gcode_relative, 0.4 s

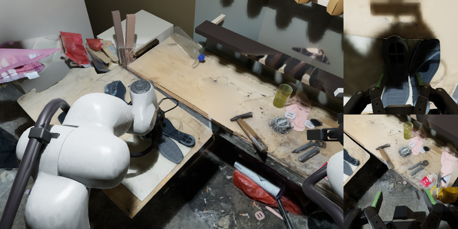R 348 -369 391, 47 -1 -88, -2 -100 0, 86. L 571 139 37, 5 -8 -100, 78 -62 9, 63. Camera -29 80 1087, 55 -1 -83, -3 -100 0

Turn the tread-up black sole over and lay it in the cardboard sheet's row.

T2 G91 G1 X4.2 Y84.5 Z14.5 A1.5 B0.2 C4.0 S68.1
